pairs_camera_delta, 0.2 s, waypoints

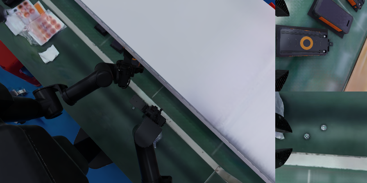R 62 123 855, -4 7 100, 64 -76 8, 34. L -34 -173 895, 15 -43 89, 97 23 -5, 105. Camera 944, 0 -14 -99

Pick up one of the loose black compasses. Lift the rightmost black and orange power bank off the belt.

R: position x=-29 y=-9 z=+17 rotation rx=-3.1 ry=+0.9 rz=-8.5 grip=-1 | L: position x=-1 y=-1 z=+0 rotation rx=+0.4 ry=-0.4 rz=+0.2
